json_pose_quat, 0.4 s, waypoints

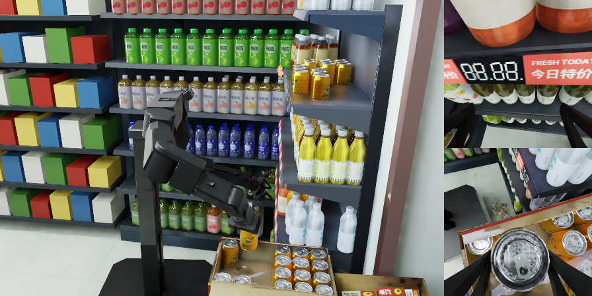R 468 -438 -431, 25 56 -79, 91 -41 0, 62. L 616 276 -644, 86 9 -51, 0 -98 -18, 99. Base. Camera 409 -1656 324, -3 94 -34, 100 3 0
{"right": {"position": [0.468, -0.438, -0.431], "rotation": [0.177, -0.793, -0.515, -0.273], "gripper": 0.062}, "left": {"position": [0.616, 0.276, -0.644], "rotation": [0.077, -0.868, 0.043, -0.489], "gripper": 0.099}, "base": [0.000, 0.000, 0.000]}

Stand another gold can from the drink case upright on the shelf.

{"right": {"position": [0.471, -0.401, -0.282], "rotation": [0.130, -0.877, -0.365, -0.286], "gripper": 0.021}, "left": {"rotation": [0.078, -0.867, 0.042, -0.490]}}
